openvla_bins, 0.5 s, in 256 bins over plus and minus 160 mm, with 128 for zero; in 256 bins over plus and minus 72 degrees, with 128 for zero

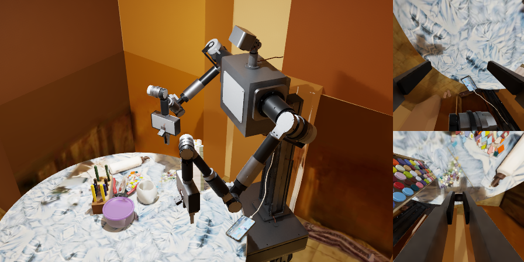R -157 58 1992, 0 82 57, -84 -30 44, 11. L -32 320 1473, 1 84 55, -33 -52 79, 82. Camera 1386, 0 -83 -56

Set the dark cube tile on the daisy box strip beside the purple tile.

145 90 79 128 64 85 0 128 128 128 128 128 128 255
